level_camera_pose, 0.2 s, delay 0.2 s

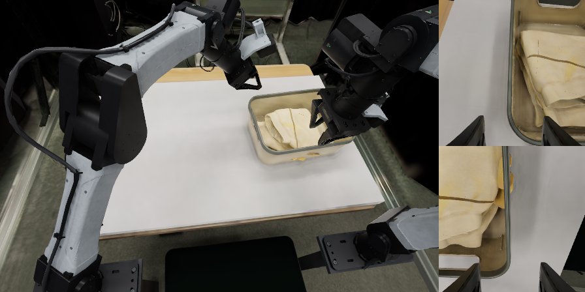R 248 398 295, -11 99 4, 21 6 -98, 44. L 116 406 468, 72 68 15, 23 -3 -97, 45. Camera 563, 5 84 53, 100 -6 0
R562599324489599504521506402044 L529601367572568515523497403045

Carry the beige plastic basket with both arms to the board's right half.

R562598325488599505522507403045 L528601365573568513522494403045
